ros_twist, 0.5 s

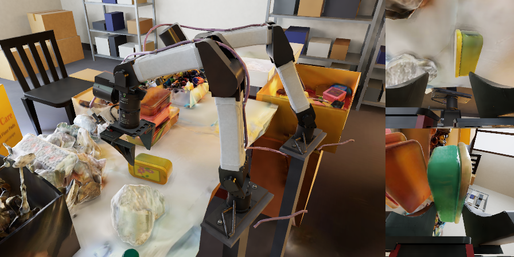R 495 89 257, 84 25 -48, 46 16 87, 49. L 288 338 117, 14 8 -99, 32 -95 -3, 86. Camera -267 728 589, 57 -65 -51, -75 -66 0

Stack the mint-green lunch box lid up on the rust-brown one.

right_twist: {linear: {x: 0.000, y: -0.001, z: 0.000}, angular: {x: 0.00, y: 0.00, z: 0.00}}
right_gripper: {position: 0.006}
left_twist: {linear: {x: 0.000, y: 0.000, z: 0.000}, angular: {x: 0.00, y: 0.00, z: 0.00}}
left_gripper: {position: 0.087}
